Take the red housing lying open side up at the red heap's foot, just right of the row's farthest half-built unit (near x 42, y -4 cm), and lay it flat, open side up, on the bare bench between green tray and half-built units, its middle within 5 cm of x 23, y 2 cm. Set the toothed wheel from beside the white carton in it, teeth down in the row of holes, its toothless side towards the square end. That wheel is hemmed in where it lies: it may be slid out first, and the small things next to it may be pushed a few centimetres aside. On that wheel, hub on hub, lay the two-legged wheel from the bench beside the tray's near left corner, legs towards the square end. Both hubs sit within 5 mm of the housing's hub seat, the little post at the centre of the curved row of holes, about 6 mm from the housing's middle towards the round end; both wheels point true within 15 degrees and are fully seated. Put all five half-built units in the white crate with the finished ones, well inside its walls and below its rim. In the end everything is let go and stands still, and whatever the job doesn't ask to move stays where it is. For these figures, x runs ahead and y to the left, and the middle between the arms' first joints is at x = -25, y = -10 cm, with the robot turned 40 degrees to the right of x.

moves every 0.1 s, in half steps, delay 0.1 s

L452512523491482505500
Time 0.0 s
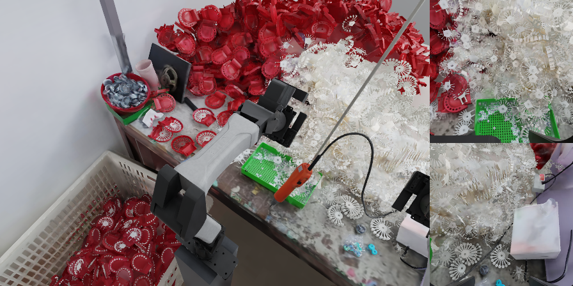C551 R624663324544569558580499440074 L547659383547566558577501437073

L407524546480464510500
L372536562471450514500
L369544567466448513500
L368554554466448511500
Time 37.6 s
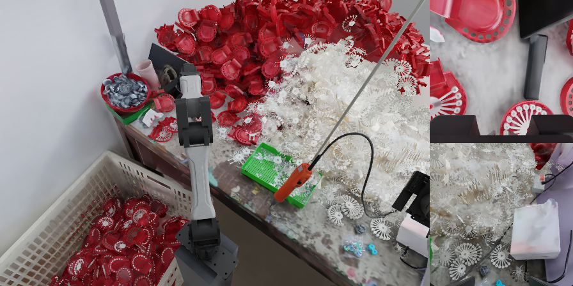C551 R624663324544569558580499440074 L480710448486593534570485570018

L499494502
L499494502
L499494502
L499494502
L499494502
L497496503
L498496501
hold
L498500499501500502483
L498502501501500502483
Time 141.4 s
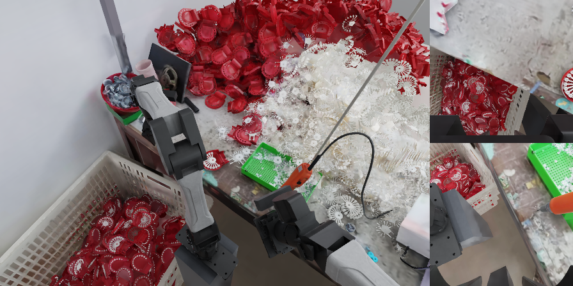C551 R539691315477585548589499546055 L452689397506597522597499477034

R502488501505498503500
R502490501505498503500
R502492501
hold
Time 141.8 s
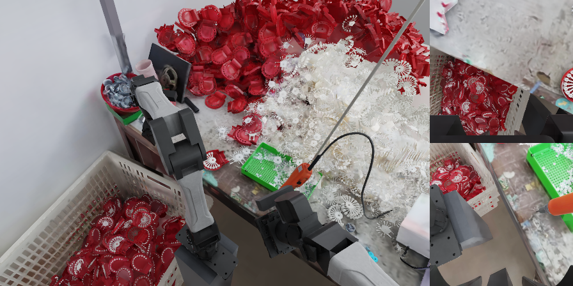C551 R539690315475584549589499546055 L452689397506597522597499477034

hold
hold
hold
L546506502499488496500
L591512506498474492500
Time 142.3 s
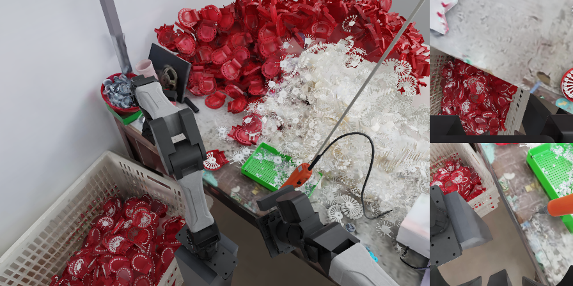C551 R539689316475583549589499547055 L452689397506597522598499478034

L630514506497462490500
L647506508499454490500
L643500509502446491500
L638502506502442491500
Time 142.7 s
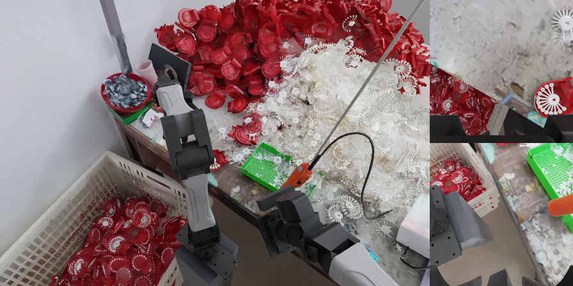C551 R539689316475583549589499547055 L472693399507598520599495490034

L636506505499440490500
L638508504497440490500
L636508507499438490500
L637508509499438490500
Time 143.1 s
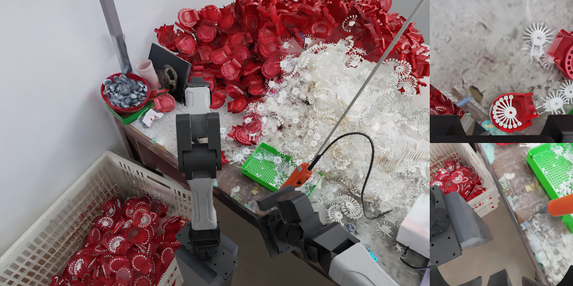C551 R539689316475583549589499547055 L495695400506598520599492513034

L635512507499438490500
L635516509497438490500
L614530507494446491500
L591540508490452494500
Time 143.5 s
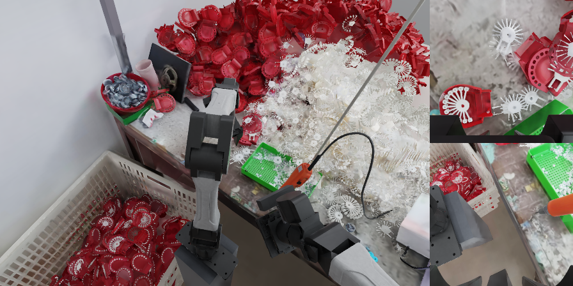C551 R539689316475583549589499547055 L517696401504598521592488536034

L552548509487464499500
L525552510486476504500
L512534513493486504500
L510514514499492502500
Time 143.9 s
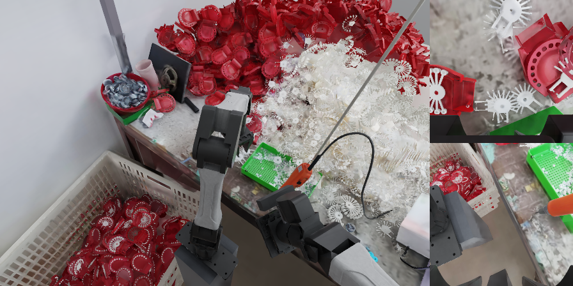C551 R539689316475583549589499547055 L524705399501599512585493551034

L510496516504496499500
L512492515506498498500
L512494513
L512494513
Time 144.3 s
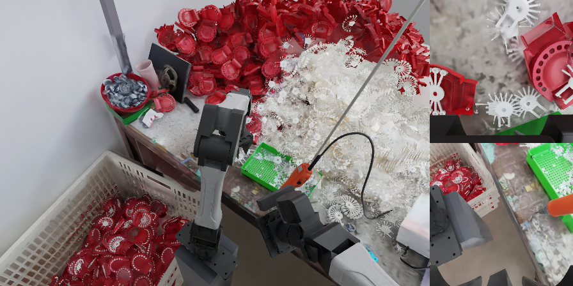C551 R539689316475583549589499546055 L524707400500599511584495553034

L509494512
L506498509
L503502503
hold
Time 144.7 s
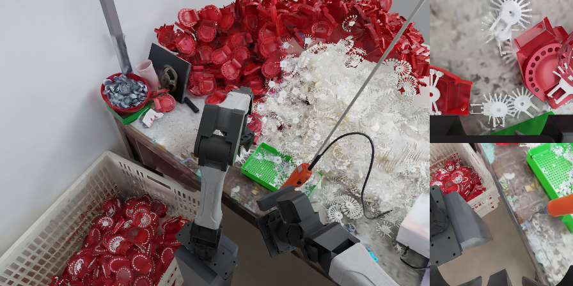C551 R539689316475583549589499546055 L525706401500599513584493554034

hold
hold
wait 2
L499514496494500502500
L497528490488500503500
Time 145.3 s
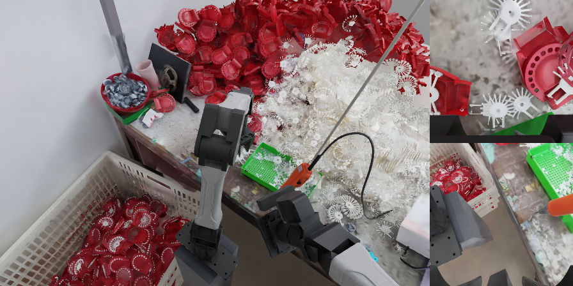C551 R539689316475583549589499546055 L526706401500599513584493554034

L498538486485498506500
L498540484485498506500
L498532486489498505500
L499526488492500502500
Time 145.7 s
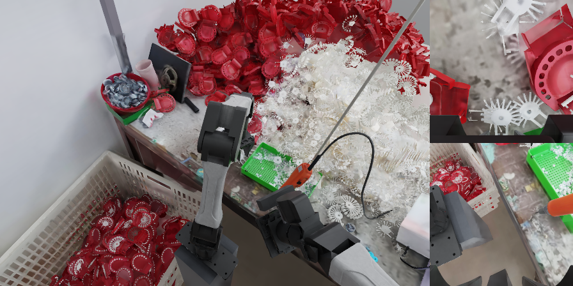C551 R539689316475583549589499546055 L526712400497600506584499554034

L499518490494500502500
L499516490
L499514488494500502500
L497514488494500502500
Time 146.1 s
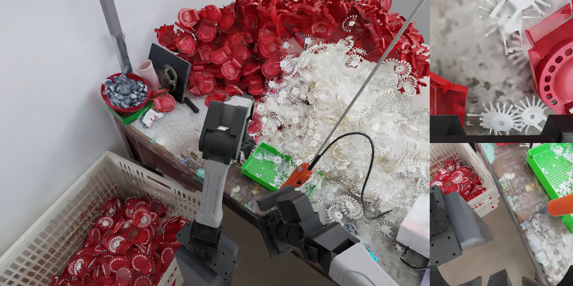C551 R539689316475583549589499546055 L526715400497600504584501554034

L497512488494500502500
L497510488
L497510488
L497510488
L497510488
L497510488
L497510488
L497510488
L497508490
L497508490
L497508490
L497508490
L497508490
L497508490496500501476
L497508490496500501476
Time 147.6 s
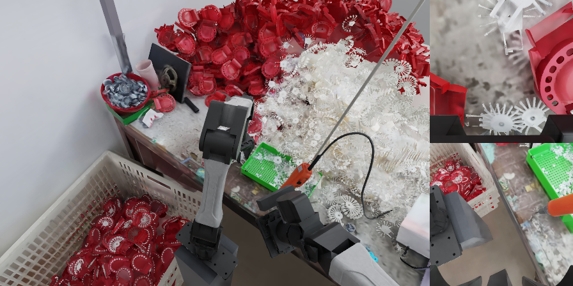C551 R539689316475583549589499546055 L526715399497600504584501554027

L495506491496500501488
L495506491496500501493
L495506491496500501493
L495506491496500501493
L495506491
L495506491
L496498493498500501490
L497492495500500500490
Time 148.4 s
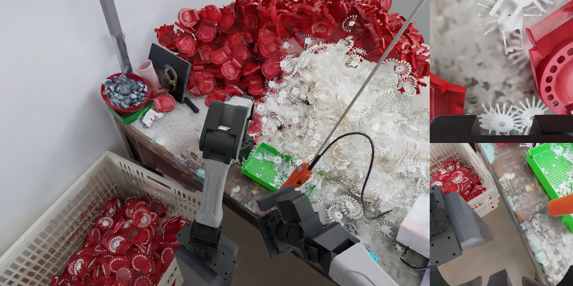C551 R539689316475583549589499546055 L526715399497600503584501555017

L493482498
L492472500
L485450504504498499490
L481430515508496498490
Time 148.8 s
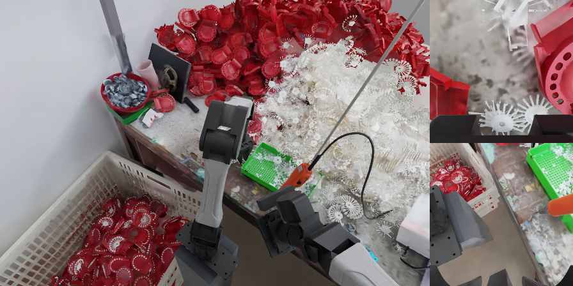C551 R539689316475583549589499546055 L525715397496600500584504554016

L476420533515476494490
L468414542518458491490
L461420546522434488490
L459422548525418487490
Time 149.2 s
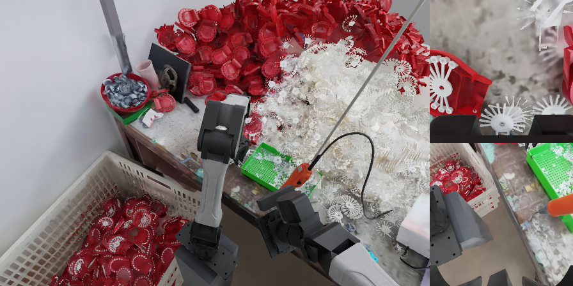C551 R539689316475583549589499546055 L521712395494600494577509563016

L460428542524408487490
L458436528517404487490
L458444522515402488490
L456446522515400488490
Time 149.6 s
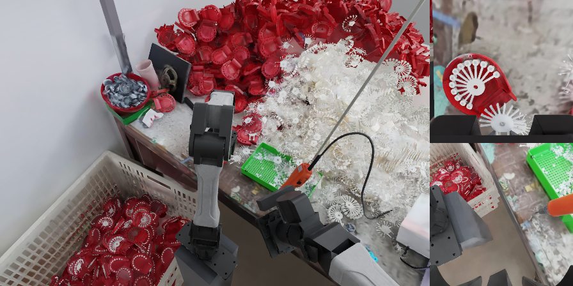C551 R539689316475583549589499546055 L513708399497600496543505590016

L457446524517402487490
L454446529521402486490
L455452533524410487490
L457456534524416489490
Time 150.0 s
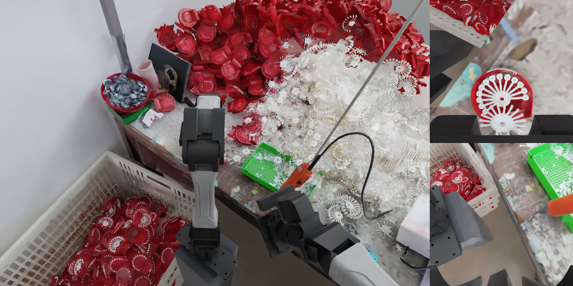C551 R539689316475583549589499546055 L505707399500600496497504600016

L470466529518438491490
L482476524512456492490
L489472522513474494490
L492468523515484494490
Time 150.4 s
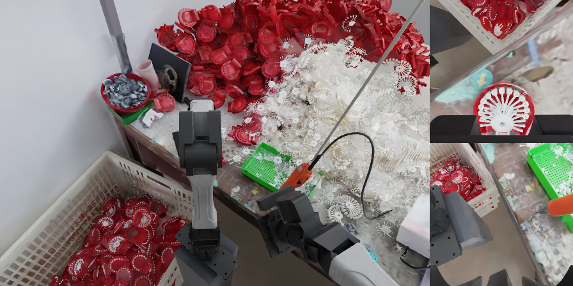C551 R539689316475583549589499546055 L501708400501600498469502595016

L493466521515490496490
L493466519515492496490
L493466519514494496490
L493466519515494496490
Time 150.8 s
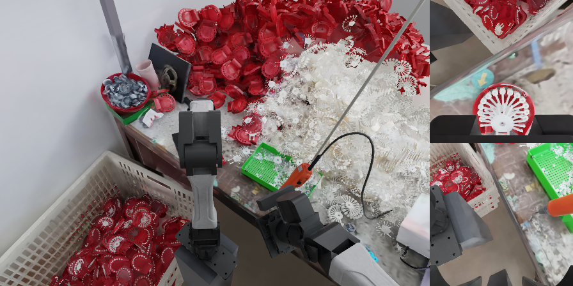C551 R539689316475583549589499546055 L501709400502600498465503594016

L495466518514496496490
L498470515512498499490
L500482508506498498490
L500492506
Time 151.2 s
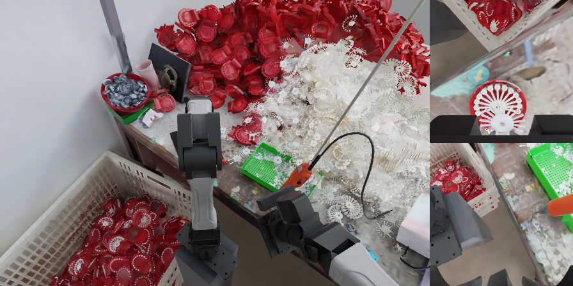C551 R539689316475583549589499546055 L500705402503600503463498593016

L499494504
L499496504
L499496504
L499496504
L499496504
L499496504
L499496504
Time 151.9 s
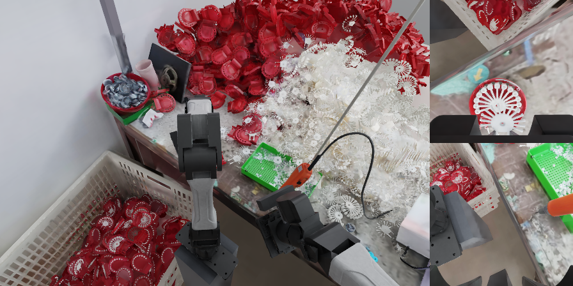C551 R539689316475583549589499546055 L500705402504600504463498593016

hold
hold
hold
hold
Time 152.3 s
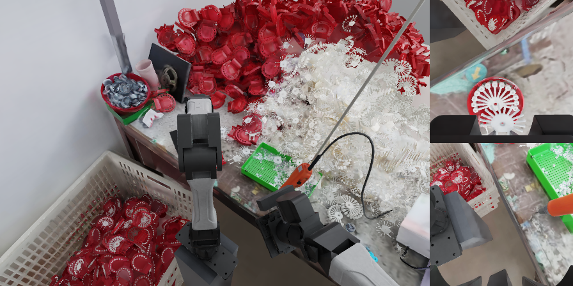C551 R539689316475583549589499546055 L500704403504600505463497593016

L500510494496506499490
L499516488493512498490
L500524484491518496490
L501532481488522495490
L505540482486518493490
L505546482482514495490
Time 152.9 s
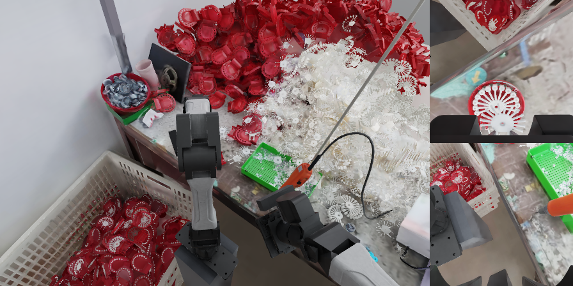C551 R539689316475583549589499546055 L499705402505600503467499594016

L506538484484510496490
L505532486489508497490
L504522491491506498490
L504522491491506498490
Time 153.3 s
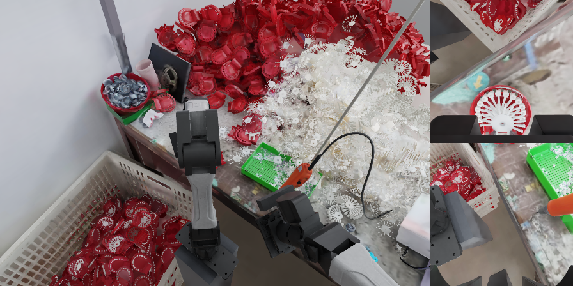C551 R539689316475583549589499546055 L500708401506600499470503595016

L504522491493504498490
L504522491493504498490
L504520491493504498490
L503522489491504498490
L502518491494504500490
L500512494
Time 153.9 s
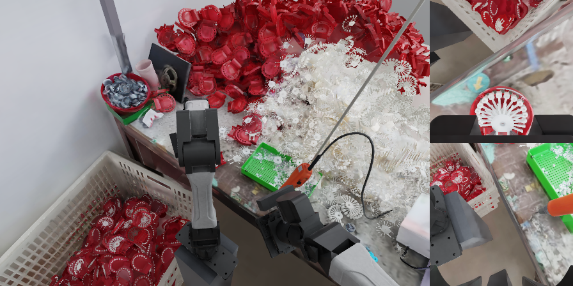C551 R539689316475583549589499546055 L500710400507600497471505596016

L501506496
L501504496
L501504496
L501504496
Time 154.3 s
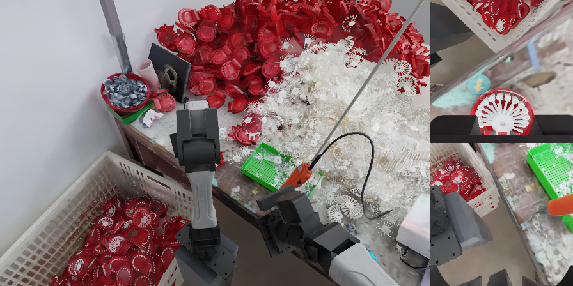C551 R539689316475583549589499546055 L500710400507600496472506596016

L501504496
L501504496
L501504496
L501504496
L501504496
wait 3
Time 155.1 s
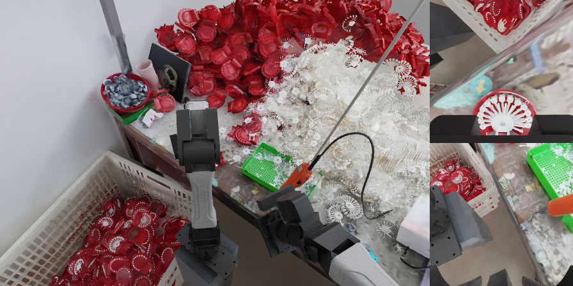C551 R539689316475583549589499546055 L500711399507600495472507596016

hold
L499500502
L497500505
L498498507
L498498509
L498496509
L498494509
L498492509
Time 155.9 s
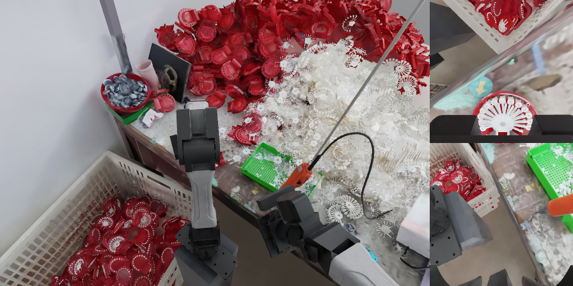C551 R539689315475583549589499546055 L500712399507600494472508596016

L499492511
L499492511
L497492511
L498492509
L499496504
hold
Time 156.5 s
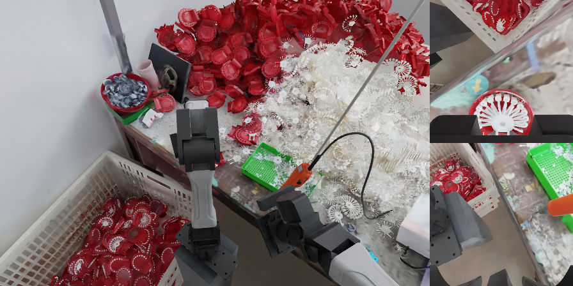C551 R539689315475583549589499546055 L500711400507600496472506596016

hold
hold
L500500500500500500517
L500500500500500500517
L499500498500500500514
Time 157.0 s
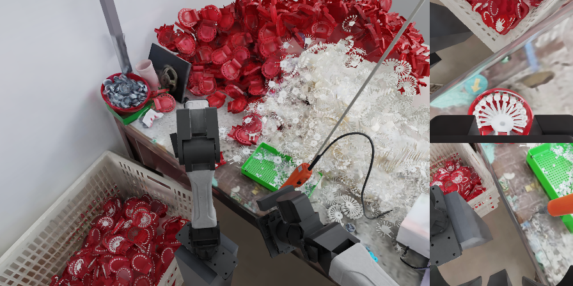C551 R539689315475583549589499546055 L500711401507600496472506596026

hold
hold
hold
hold
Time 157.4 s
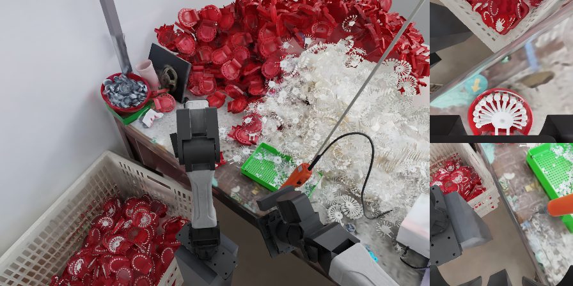C551 R539689315475583549589499546055 L500711401507600496472506596032

hold
L500492500
L499486502504500501500
L499466511513500501500
L498448515519500501500
L511434518523508500500
L523428523527514501500
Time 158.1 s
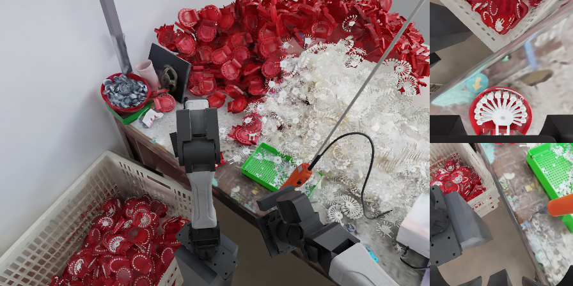C551 R539689315475583549589499546055 L500708401507600498472504596032

L534432526525522501500
L546434523525528500500
L538448517518522499500
L523462508514514498500
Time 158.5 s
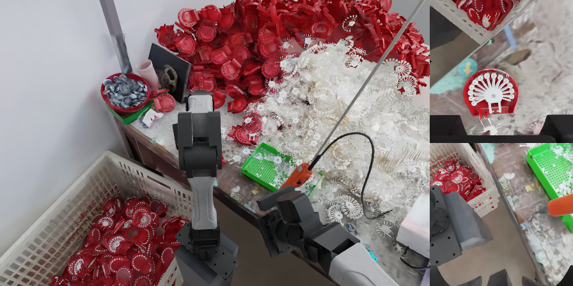C551 R539689315475583549589499546055 L504701404507600507480495598032

L514472505510508499500
L513476503508506498500
L511476503508504498500
L513474503508504498500
